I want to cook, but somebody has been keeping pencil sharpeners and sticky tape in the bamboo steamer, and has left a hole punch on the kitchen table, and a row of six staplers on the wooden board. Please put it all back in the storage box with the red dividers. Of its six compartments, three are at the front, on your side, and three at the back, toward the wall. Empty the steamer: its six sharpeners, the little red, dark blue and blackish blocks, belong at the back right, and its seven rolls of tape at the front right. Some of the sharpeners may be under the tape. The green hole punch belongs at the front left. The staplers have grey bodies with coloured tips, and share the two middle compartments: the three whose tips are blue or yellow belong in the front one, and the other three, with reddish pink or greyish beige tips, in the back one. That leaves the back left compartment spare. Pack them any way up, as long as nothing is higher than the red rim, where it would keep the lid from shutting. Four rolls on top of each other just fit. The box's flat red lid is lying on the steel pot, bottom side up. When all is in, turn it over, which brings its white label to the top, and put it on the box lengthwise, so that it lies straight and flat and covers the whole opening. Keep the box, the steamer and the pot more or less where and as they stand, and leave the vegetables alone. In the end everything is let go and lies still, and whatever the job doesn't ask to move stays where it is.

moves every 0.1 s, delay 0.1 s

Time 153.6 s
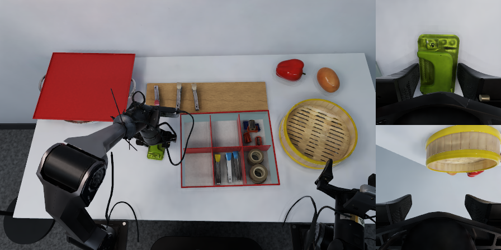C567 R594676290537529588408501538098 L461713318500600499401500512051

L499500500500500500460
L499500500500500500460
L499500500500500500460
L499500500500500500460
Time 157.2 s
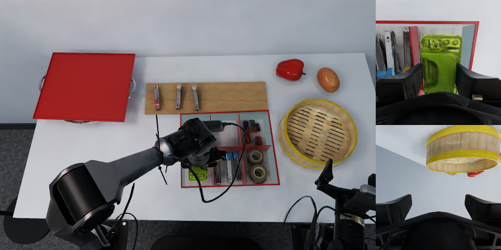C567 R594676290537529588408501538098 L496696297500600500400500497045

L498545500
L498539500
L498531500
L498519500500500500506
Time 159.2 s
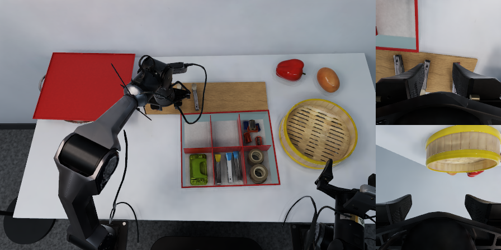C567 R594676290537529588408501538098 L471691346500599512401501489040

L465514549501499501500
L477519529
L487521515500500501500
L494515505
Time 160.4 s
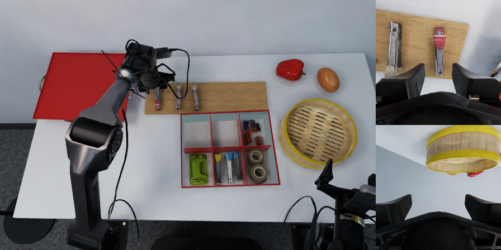C567 R594676290537529588408501538098 L460698362498599513401500487040

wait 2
L499513501
L499526501
L499530501
L499528500
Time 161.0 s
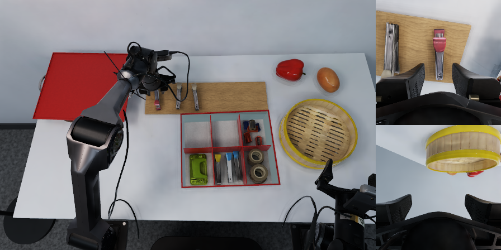C567 R594676290537529588408501538098 L460703362498599513401500487040

L499517501
L500508501
L500502501501500499495
L500501500500499499495
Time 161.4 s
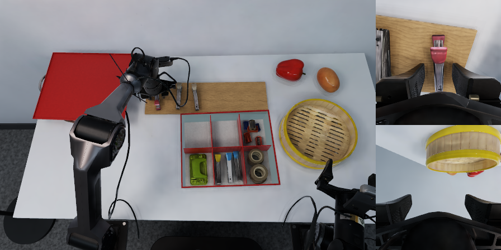C567 R594676290537529588408501538098 L460709362498599513401500488039

L500500500500499499491
L499499500500499499493
L499498500500499499477
L499498500500499499480
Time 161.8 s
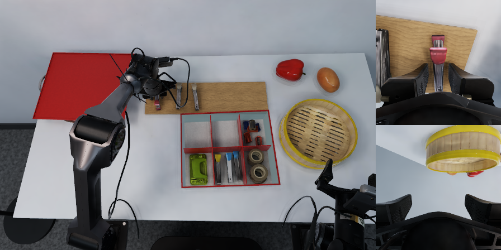C567 R594676290537529588408501538098 L460709362498599513401500488024

L500498500500500500481
L501498500500500500488
L501498500500500500488
L501498500500500500489
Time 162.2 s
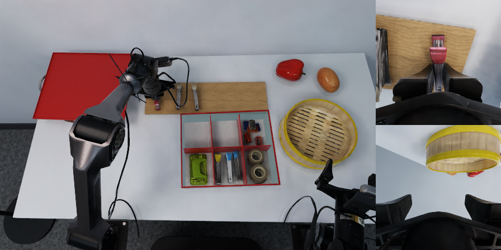C567 R594676290537529588408501538098 L459709362498599513401500487012

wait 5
L500486501
L500473501
L503452499502501500490
L506436496504501500490
L528448481504502501490
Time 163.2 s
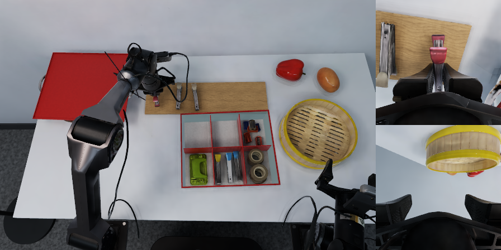C567 R594676290537529588408501538098 L460701363498599514401500487012

L549468467502503503490
L566488456500503504490
L570500451498503505490
L567502450500502504490
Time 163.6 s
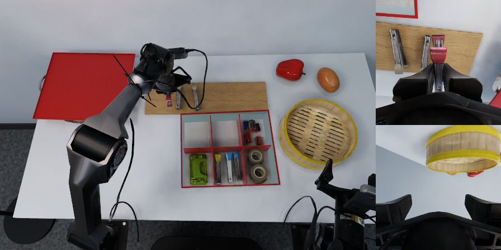C567 R594676290537529588408501538098 L476689354497598517400499491012

L565501451502502503490
L561500455503502502490
L558500459504501501490
L548504466504501500490
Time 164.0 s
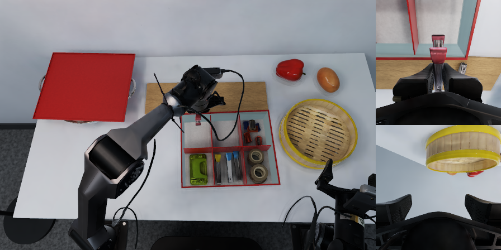C567 R594676290537529588408501538098 L498690337496598519400496495012

L539508473504500499490
L528510482
L520511488
L511509495
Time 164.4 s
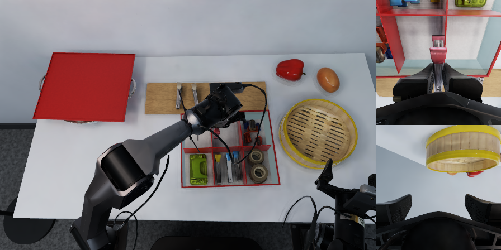C567 R594676290537529588408501538098 L510690328496598522400497496012

L506506500
L503503502
L503502503
L503502503
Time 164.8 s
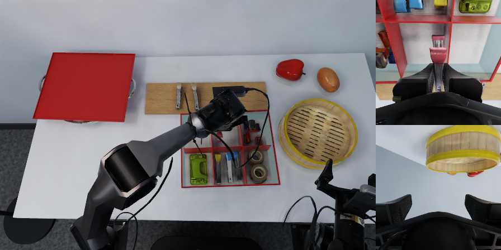C567 R594676290537529588408501538098 L511692326495598521400496495012

L503502502
L503502502
L502501501
hold
hold
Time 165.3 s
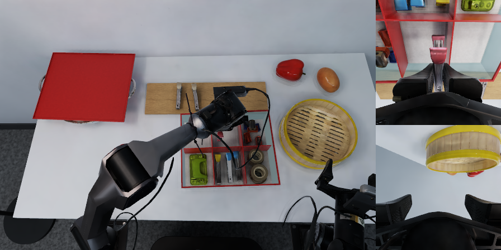C567 R594676290537529588408501538098 L512692327496597523400497495012

hold
L501504500499501501490
L501508499498501502490
L501520499496501504490
L499530498495501506490
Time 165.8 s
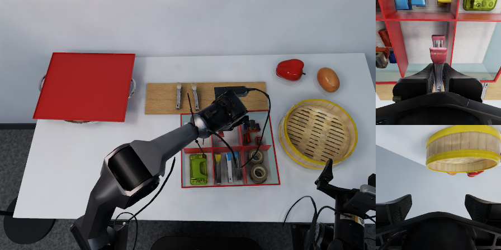C567 R594676290537529588408501538098 L513694327495597522400496496012

L498537497493501508490
L497539496491501509490
L497531497493501506490
L496524496495500504490
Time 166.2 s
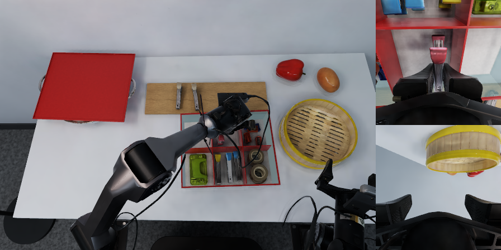C567 R594676290537529588408501538098 L513706328489598517401489496012

L496513496497500502506
L497506497
L497503497498500501514
L497502496
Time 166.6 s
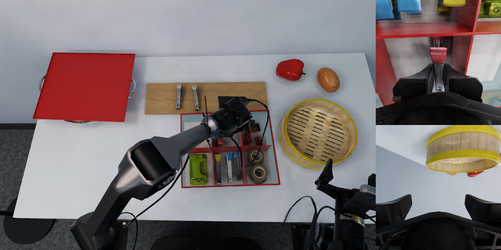C567 R594676290537529588408501538098 L512710327486598515401486497015

L497489496499500499500
L497476497501500498491
L494456502504501494495
L490441507507502490500
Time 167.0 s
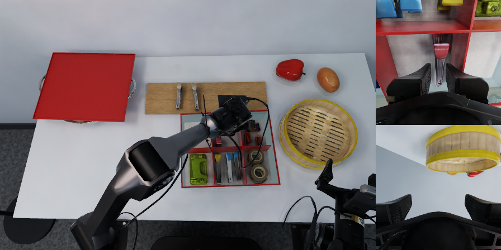C567 R594676290537529588408501538098 L513706327488598517401489497020

L471454525504503493507
L453473543500503497505
L441491556497503500508
L438497559496504500506
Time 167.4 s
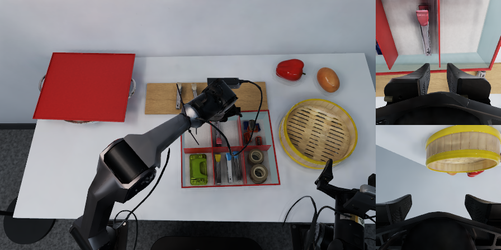C567 R594676290537529588408501538098 L505692337496598522400496499026

L442500554497505499507
L446503548498505498505
L456509538498504498506
L465514531499504498500
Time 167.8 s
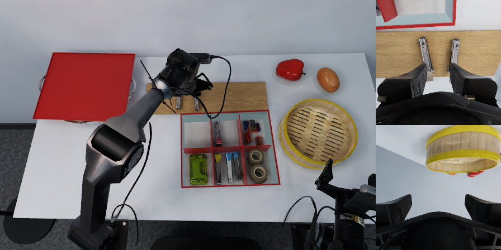C567 R594676290537529588408501538098 L486692356498598520400498502035

L480517518497503498500
L491518510496503499500
L497511505497502499500
L499505501
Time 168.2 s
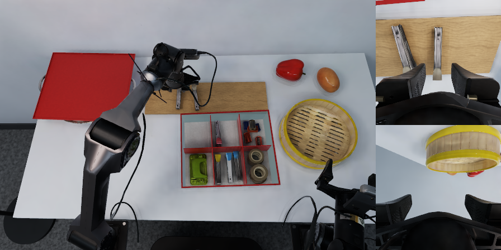C567 R594676290537529588408501538098 L479697362500598518400499505037

hold
hold
hold
hold
hold
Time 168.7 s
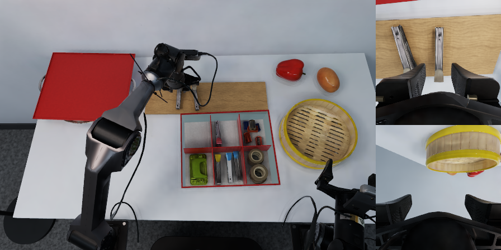C567 R594676290537529588408501538098 L480698363501599517400499506037

hold
hold
hold
hold
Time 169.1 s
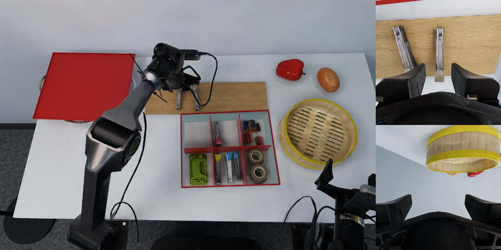C567 R594676290537529588408501538098 L480698362501599517400500507037

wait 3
L500513501498500500500
L499527501497500499500
L499532500
L500531500
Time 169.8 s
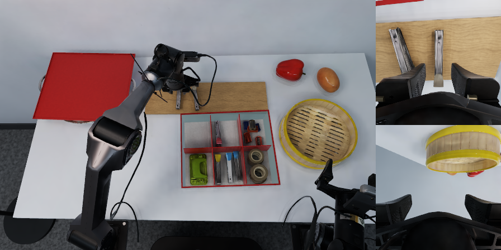C567 R594676290537529588408501538098 L479702362501599514400500506037

L501521501
L501513501
L501507501
L501505500
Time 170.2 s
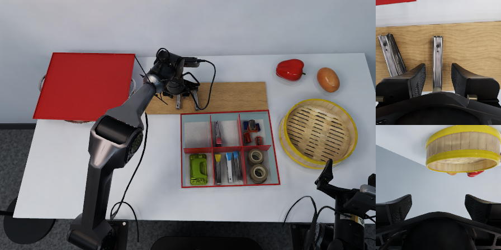C567 R594676290537529588408501538098 L479708362501599513400500506037

L501504500501500500491
L501504500501500500490
L501503500501500500475
L501502500501500500480
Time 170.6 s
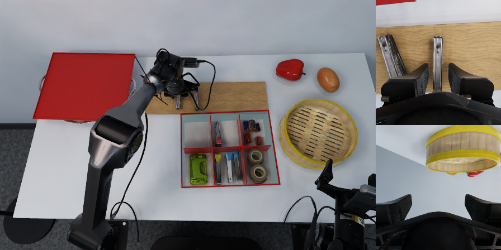C567 R594676290537529588408501538098 L479708362501599513400501506023

L501501500500500500482
L500501501500500500488
L500501501500500500488
L500500501500500500488
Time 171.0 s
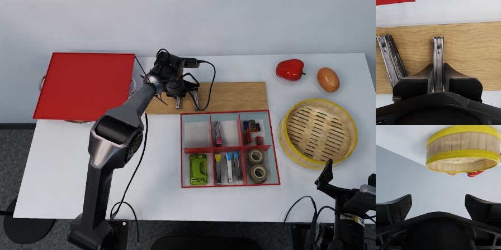C567 R594676290537529588408501538098 L479709362501599513400501506012

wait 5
L500486500
L500471500
L505449495503499497490
L510433490507498494490
L533444473504498493490
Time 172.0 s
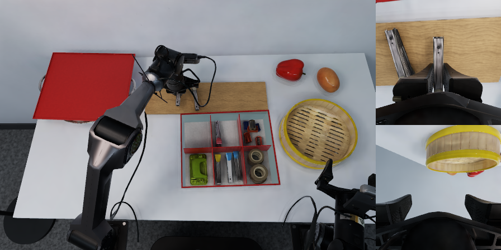C567 R594676290537529588408501538098 L479701363502599515400502506012

L555464456500497494490
L571486441496497495490
L575496435495497494490
L569496439495496495490
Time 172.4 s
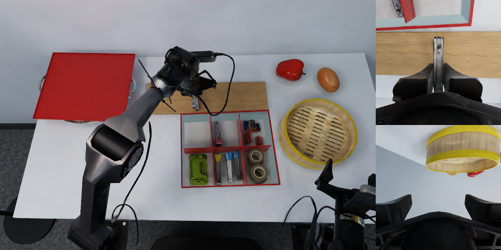C567 R594676290537529588408501538098 L496690351508598517400508504012

L565494446496495496490
L556496455497495496490
L546501462498496497490
L531505472499497498490
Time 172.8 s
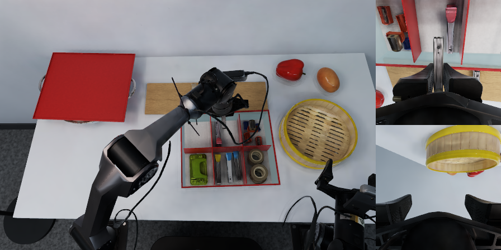C567 R594676290537529588408501538098 L518690334513598514401513500012

L521505480499497499490
L511501490
L505499496
L502498499
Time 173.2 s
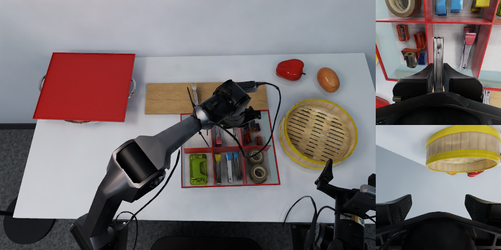C567 R594676290537529588408501538098 L524692327513598513401513497012

L501497500
L501497500
L501497499
L501497499
L501497499
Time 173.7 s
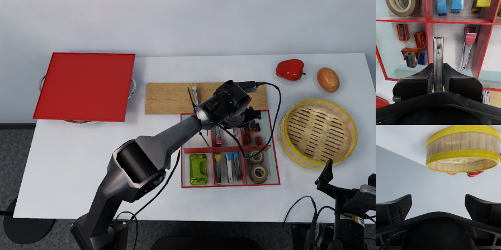C567 R594676290537529588408501538098 L524692327513598513401513497012

L501498499
L500498500
L500498500
L500498500
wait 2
L500512500
L500526500501500499490
L500539500
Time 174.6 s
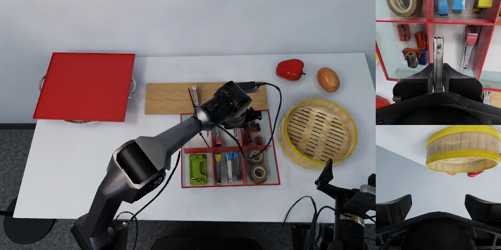C567 R594676290537529588408501538098 L524694327513598514401514497012

L500545500
L501539501
L500535500
L500524499499500501506
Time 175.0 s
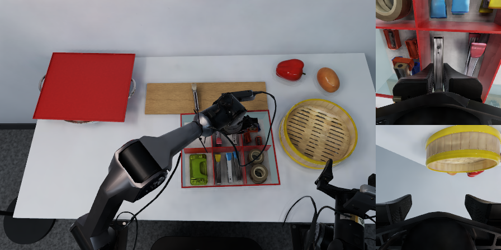C567 R594676290537529588408501538098 L524705327515598515401515497012

L499515499
L499509499499500501514
L499507499499500501505
L498491498
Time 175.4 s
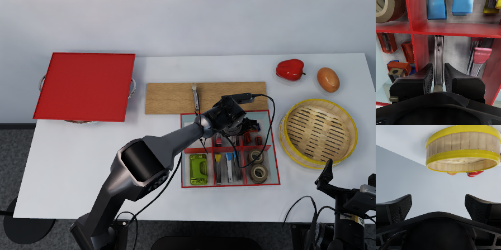C567 R594676290537529588408501538098 L525708327515598515401516497019

L498477498
L489458508500499504505
L479444518502497506505
L459458539503496507509
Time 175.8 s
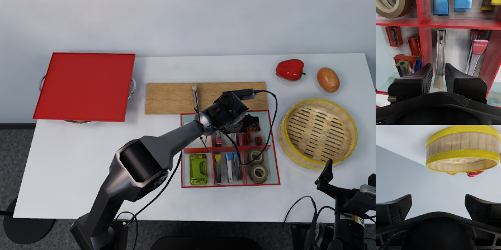C567 R594676290537529588408501538098 L525700328514598516401515497020

L441478555503495508506
L432495564504495507508
L432501565506496506506
L443510554503497508507
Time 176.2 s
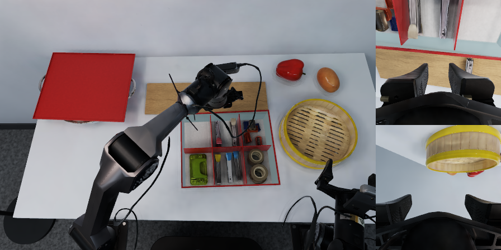C567 R594676290537529588408501538098 L509691346508597522401510491031

L455515546500498508505
L472520528499499507505
L482523512498499506500
L489517503498500504500
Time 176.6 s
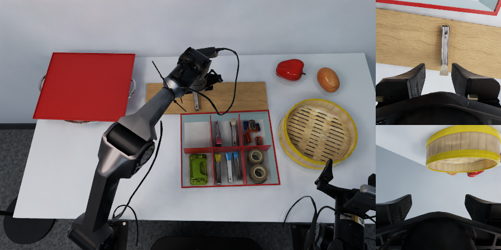C567 R594676290537529588408501538098 L496694360501597525401504488039

L494511501
L496508501
L496507501
L496507501
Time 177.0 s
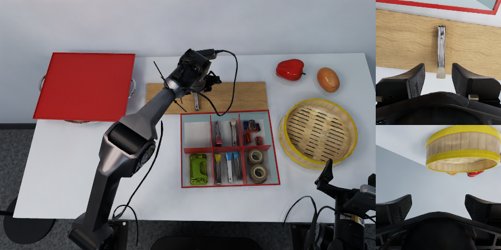C567 R594676290537529588408501538098 L495696360499597525401502488039

L496507501
L497505501
L498503500
L498501500
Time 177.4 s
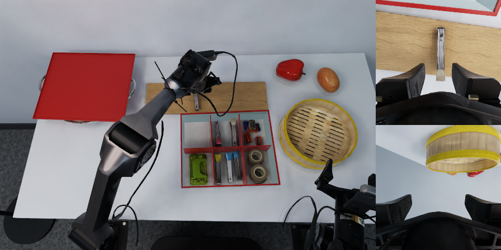C567 R594676290537529588408501538098 L495698360499597524401501489039

hold
hold
hold
hold
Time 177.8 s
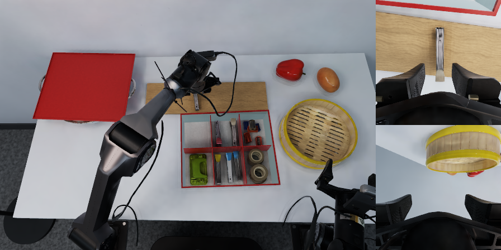C567 R594676290537529588408501538098 L494698360498597524401501489039

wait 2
L500513500498500500500
L500526500496500500500
L500532500497500500500
L500532499
L502521499
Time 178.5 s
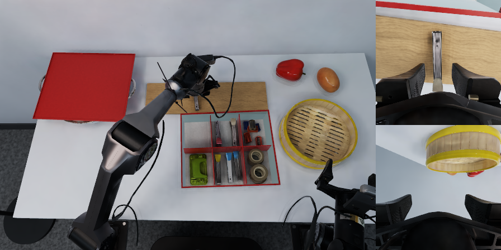C567 R594676290537529588408501538098 L493705360497598522401499489039

L503511500
L502504500499499499496
L502502499
L502501499499499499490
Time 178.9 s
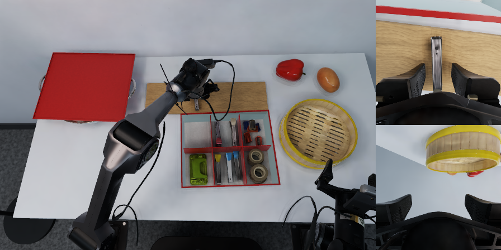C567 R594676290537529588408501538098 L493709360497598521401499490037

L502500499499499499492
L502499499499499499477
L502499499500499499480
L501499499500499499482
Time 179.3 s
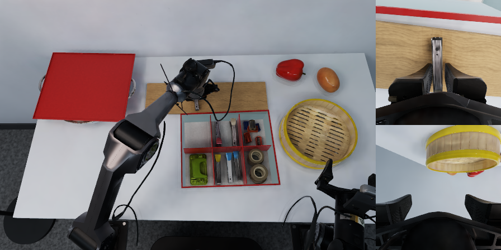C567 R594676290537529588408501538098 L494709360498598521401500489015

L500499499500499500488
L500499499500500500488
L500499499500500500488
hold
